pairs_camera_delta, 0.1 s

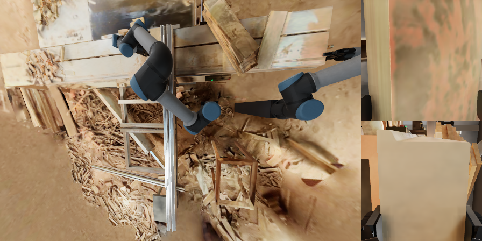R 974 -445 770, -98 0 18, -18 13 -97, 57. L -215 -556 916, 77 -9 63, 64 8 -77, 85. Camera 955, -18 13 -97

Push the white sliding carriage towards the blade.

R: position x=+0 y=+0 z=+0 grip=-40 | L: position x=+2 y=-1 z=-5 rotation rx=+0.4 ry=-0.2 rz=+0.2 grip=+1
